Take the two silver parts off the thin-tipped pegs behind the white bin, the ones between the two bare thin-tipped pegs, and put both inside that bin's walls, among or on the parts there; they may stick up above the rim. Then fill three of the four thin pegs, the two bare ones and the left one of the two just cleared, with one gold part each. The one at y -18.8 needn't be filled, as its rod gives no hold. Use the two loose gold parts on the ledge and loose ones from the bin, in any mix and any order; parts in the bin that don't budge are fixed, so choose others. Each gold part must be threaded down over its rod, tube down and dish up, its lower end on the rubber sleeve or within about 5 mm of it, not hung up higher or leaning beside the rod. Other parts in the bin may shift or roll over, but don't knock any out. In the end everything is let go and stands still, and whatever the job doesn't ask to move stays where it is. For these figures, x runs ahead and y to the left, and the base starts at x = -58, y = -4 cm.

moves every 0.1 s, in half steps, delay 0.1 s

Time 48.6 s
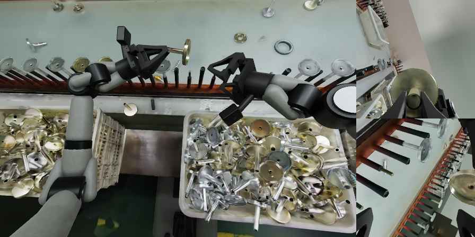C573 R518591311431547554453413517083e594546214 L486582327593483534493405469013e426597233

R498468536510514537500
R484472533508514538500
R472474528508514536500
R475482514503508524500
R474486508503506518500e494538504
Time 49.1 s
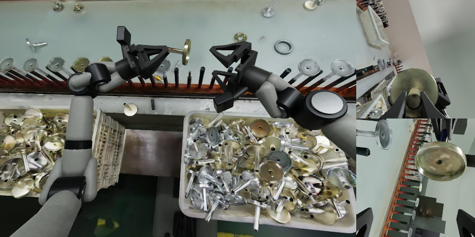C573 R515586319428522565482402513083e593554217 L486582327593483534493405469013e426597233

R470480508505506516500e492540504
R468486506503504516500
R472494500503502512500
R480492503503502510500
R484490501502502508500
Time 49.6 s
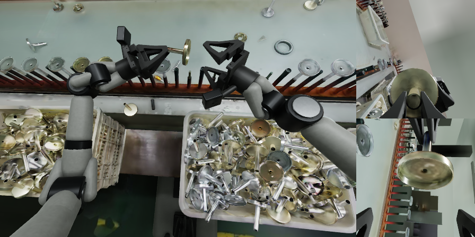C573 R510584321429512569494401510083e591562218 L486582327593483534493405469013e426597233

R484490501502502508500
R484490501502502508500e492532498
R480492501502500508500e492536498
R484496501
R494498500
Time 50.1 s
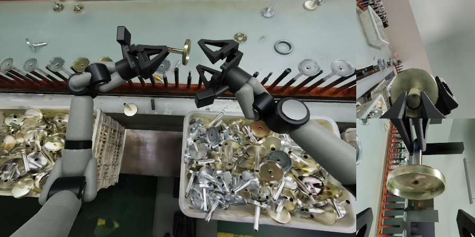C573 R506583322429505570501400508083e589567219 L486582327593483534493405469013e426597233

R500496502
R500496502
R500496502
R500496502
R500496502
hold
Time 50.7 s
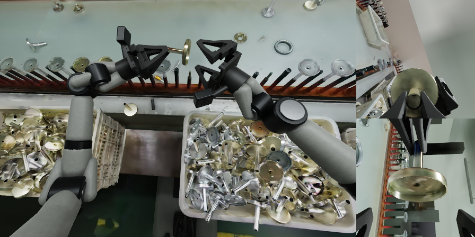C573 R506583322429506571501400509083e589568219 L486582327593483534493405469013e426597233

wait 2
R494498500500502502500
R488498503
R478500505500502504500
R476502505
R478504505500502504500e484530505
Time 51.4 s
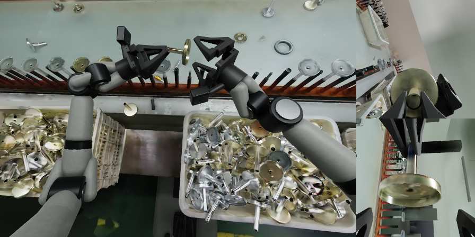C573 R503581323430503572503400507083e588570220 L486582327593483534493405469013e426597233

R486508503e488528499
R488510503
R486502501
R484498503
R488500503
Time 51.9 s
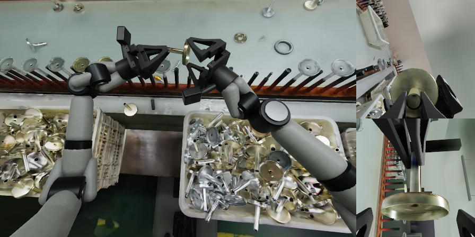C573 R499582324431503572504400507083e585575221 L486582327593483534493405469013e426597233

R492500502
R492502502
R494504502498500500461
R498506500498500500461e496508498
R500506500498500500475e498508496
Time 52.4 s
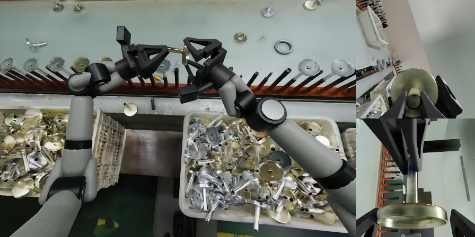C573 R497582324431502572504400507067e584576222 L486582327593482533493405469013e426597233

R500504500500500500482
R500504500500500500482
R500502500500500500482
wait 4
L500498500500500500526
L500498500500500500526
L500498500500500500522
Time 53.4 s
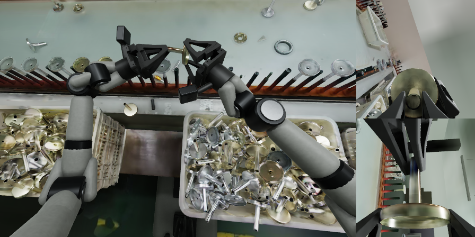C573 R497582325431502572504400507063e583577221 L486582327592482534493405469024e426597233

hold
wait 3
R514500497 L486500503
R528500494 L472500506
R552500493500500492490 L452506505504502508500
R566500492497498486490 L438508504509504518500
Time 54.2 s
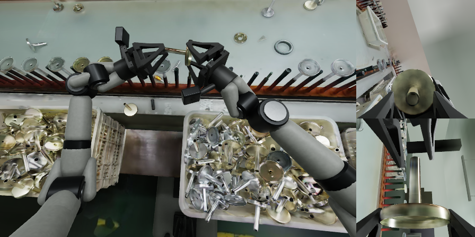C573 R500583324431504572503400507063e585575220 L484583327593482533493405469037e425595234

R570502498496498474490 L440512496512508527500
R566504504496496466490 L449518489514512531500
R562500506498496464490 L457522482516512533500
R565502508498496462490 L459526480514512535500
R569508508496496462490 L459524480514514535500e445442491
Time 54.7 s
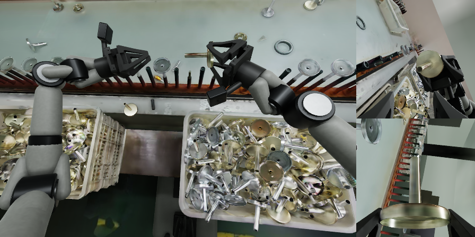C573 R515585323431522569479403510063e592563216 L471588326597502525512410459037e414585235

R569506508496496460490 L457522482516514535500e449438491
R567502510498498460490 L453516487518512535500
R565502508498496462490 L453518485518512533500
R567502508498496462490 L457522482516512533500
R569504510498496460490 L457524482516512535500
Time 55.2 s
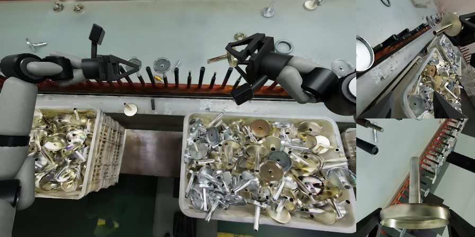C573 R530587324439546565449415512063e595553215 L461595321595528516532423445037e404574232

R567502510498496462490 L457522482516512535500
R565502508498496462490 L457520482516512533500
R565502508498498462490 L455522483516512533500
R565500508498496462490 L455524481516514533500
R567500510498496462490 L457524480516514535500
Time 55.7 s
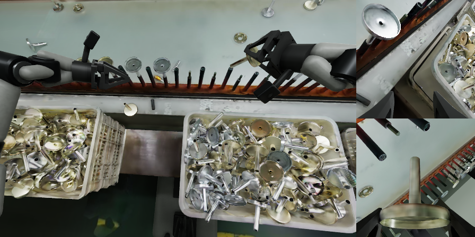C573 R546590325455565561424436511063e594547216 L451602317584552512546443432037e398566228

R567500510498496462490 L457524480514512535500
R559500509498496462490 L457526480514512533500
R561500508498496462490 L455528481514512533500
R561498508498496464490 L453528481514512535500
R563500508498496464490 L455532479514512535500
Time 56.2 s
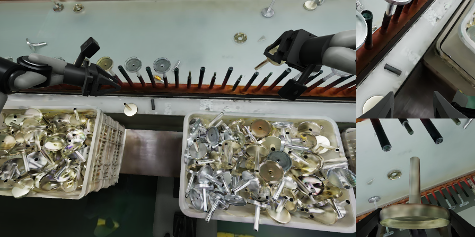C573 R562592327477579557407465509063e593543218 L441607314567573513550468420037e393558223

R559502511498496464490 L457534482514512533500
R557504511498496464490 L457538482514512533500
R539516516498498470490 L469558488510510527500
R523524519499498476490e487522523 L482572495507508522500
R507524514497498484490 L492562498503506512500
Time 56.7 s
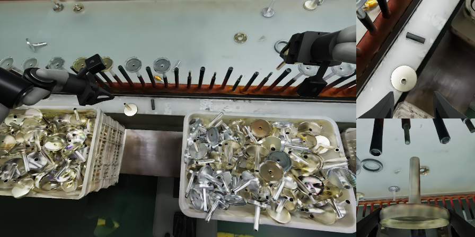C573 R575595329499583555400494507063e591543222 L432617311546587518548493413037e390555219

R500524508498498492490 L504554500502504506500
R504524504 L502548506502502506500
R502522504498500496490 L504544506502504506500
R498516504 L504542502502504504500
R498512504 L504532502
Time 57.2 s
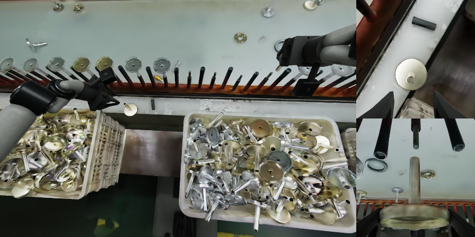C573 R576600332504584555400500506063e589547225 L431629312540590519546498411037e392561220

R502510502 L502524502500500502500
R502510500 L502520500500500502500
R498506502 L504518500
R498506502 L500518500500502502500
R500506502 L502520500
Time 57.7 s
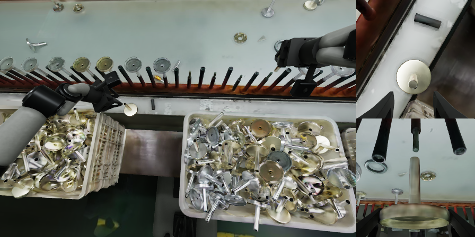C573 R576602332504584554400501506063e588548226 L431634313538590520546500411037e393564220

R500506500 L504520498500502502500
R500504500 L502512500
L504508498
L502504498
L502502498
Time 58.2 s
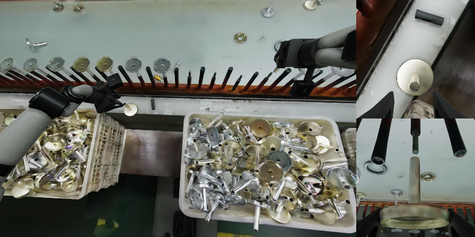C573 R576602332504584554400501506063e588548226 L431637313537591520545501411037e394566221

L502502498
L502502498
L502502498
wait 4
R500506502
R500510502
R500516502
R500516502
R500512502
R500510502
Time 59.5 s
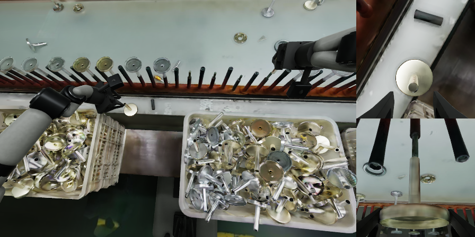C573 R576605333504584554400501506063e588550226 L432637313537591520545501411037e394566221

R500510502
R500508502
R500508500
R500510500
R502512500
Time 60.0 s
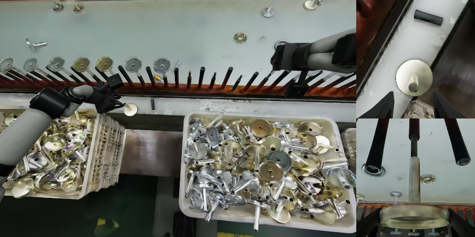C573 R575607333504584555400501506063e587551227 L432637313537591520545501411037e394566221

R500512498
R498508498
R498504498
hold
hold
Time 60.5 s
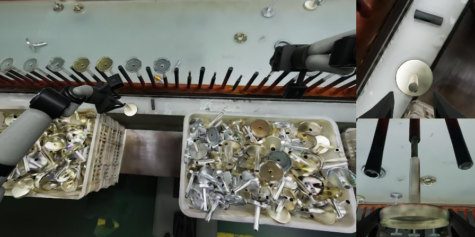C573 R576609334504584555400501506063e587552227 L432637313537591520545501411037e394566221

hold
R500506498 L500508500
R500510498 L500518502
R500524498 L502536500
R500532498 L504548502
R500534498 L504544502
R500528500 L504536500
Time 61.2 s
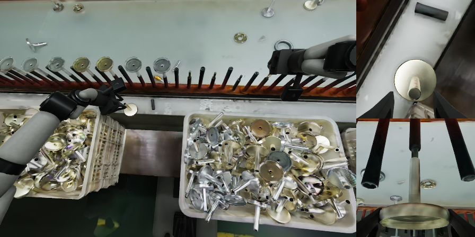C573 R576613333504584554400501506063e587554227 L431644313537591519545501411037e396570221

R498518500 L502516504
R498510500 L500508504
R500502500500500498514 L500502502502500500463
R500500500500500498510 L500500502502500500463
R500500500500500500508 L498498502500500500477
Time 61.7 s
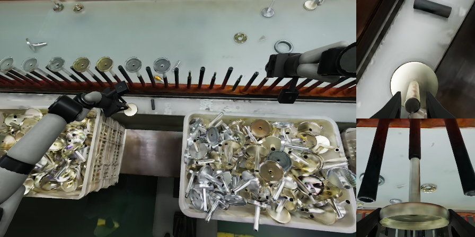C573 R576617333504584554400501506068e586556227 L432649313538591520544501410017e397573222

L498496502500500500489
R502496502 L498496502500500500489
R502496502 L498496502500500502489
R502484500 L498488502
R502472498 L498480500
R492452494500500504511 L500456496498498498490
R486434493502502508511 L498432498498498496490
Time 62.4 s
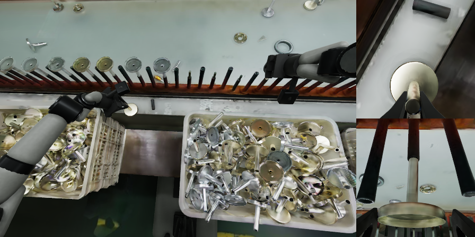C573 R575616333503584554400500506074e587555227 L433648313538590519544500410012e397572222

R474440494503502516507 L492416502496496492490
R470458494503502522500 L488412505495494488490
R469476492501502522500 L492424498493494488490
R465484490501504524500 L494428494491494488490
R461482492502504526500 L496422494491494484490
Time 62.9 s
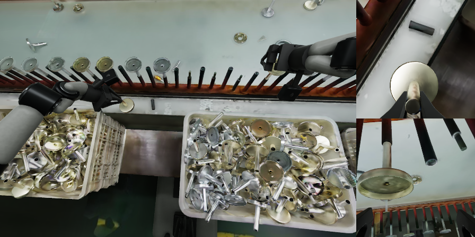C573 R568606331491583555401485506082e589551224 L433631312546587516547492412012e393564221

R463480492502504526500 L496418498493494484490
R457476490502504530500 L502420502491492482490
R447474489502504536500 L516424501487490477490
R441474487502502540500 L531436508484490471490
R441474487502502542500 L539452516484488469490
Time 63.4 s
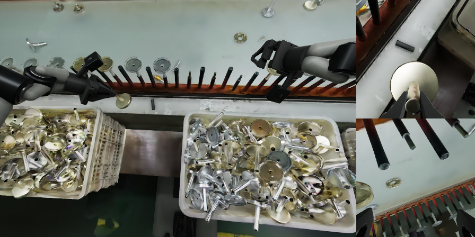C573 R556602329471577557409459509082e592552221 L435614312559580512550475417012e392558221

R441474485502504540500 L555464515484490467490
R441474485502504540500 L559464513484490467490
R439472485502502540500 L555462515484488467490
R443474487502504540500 L553458517486488467490
R441472487502504542500 L551460517486490467490
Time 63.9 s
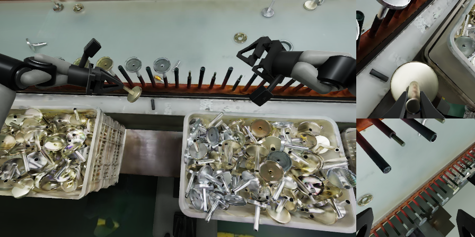C573 R541596326448562559428431510082e593555217 L447606315578562509547450427012e396563227

R441472487502502542500 L551464517484490467490
R443472487502502540500 L553462517484488467490
R441470487502504540500 L553462517486488469490
R439470485502504542500 L553464515484490469490
R439474485500502542500 L551468513482490467490
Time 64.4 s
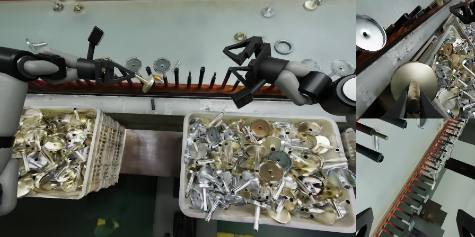C573 R527590323433540562456411510082e594560215 L459598319591540510537430439012e402570232

R435476490500502542500 L553468513484490467490e539548516
R430472494502502542500 L551466513484488467490
R426474498502502540500 L553470511482490467490
R426480502500500538500 L551474509482492467490
R452484501499500526500 L532482506491494478490
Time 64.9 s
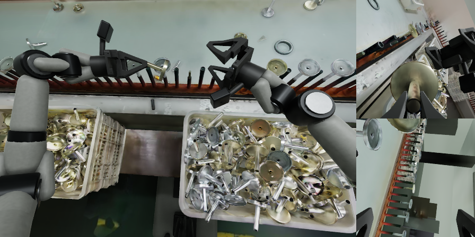C573 R512585322426515565487401508082e590570216 L471590323597515516521414453012e412580236

R468488500499500518500 L530480506491494478490e518516501
R484492503499502512500 L532476506489494477490e516514501
R482492503499500510500 L531480508491494480490
R490496501498500506500 L526480507493494482490
L520486507493494484490
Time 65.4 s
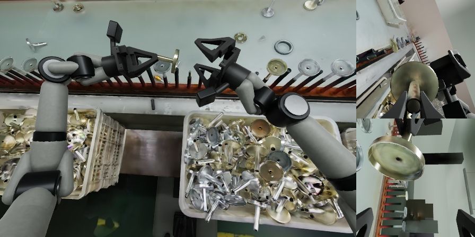C573 R504583323424506565499400507082e586576218 L479586324598500520508408462012e418586237

L516486507493496486490e504504500
L514486507495496488490e498498500
L510492503496496492490
L502490504498496494490
L506486504498498494490
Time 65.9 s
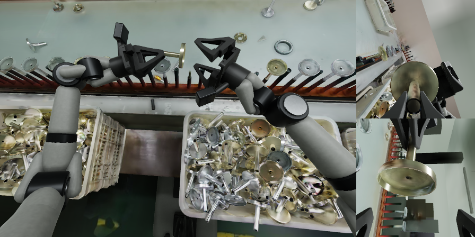C573 R504583323424505565500400508082e586577218 L483584325597492524500406467012e420589236

L508486504498498492490
L510486503498498492490
L504492502
L500494500
L500494500
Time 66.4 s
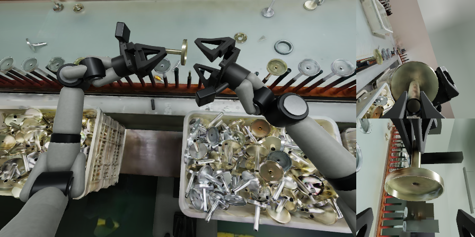C573 R504583323424505565500400508082e586577218 L485583326596489526497405469012e422590236

L500494500
L500494500
L500494500
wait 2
R494498502
R488498503500500502500
R478498505502500504500
